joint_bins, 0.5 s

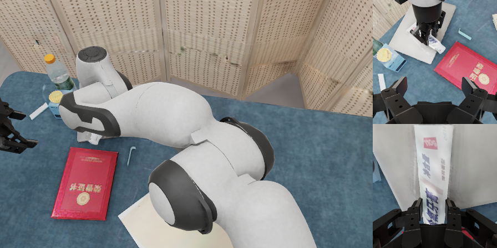R joints 33 54 16 -75 -4 132 3, 522 308 51, -6 18 -98, -5 -98 -18, 34. L joints 3 -24 31 -155 -23 140 56, 385 419 228, 36 -30 -88, -76 -64 -9, 85. Camera 70 -45 903, 50 7 -87, 13 -99 0

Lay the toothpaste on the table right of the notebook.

118 96 131 94 132 129 129 0 128 128 128 128 128 128 128 255
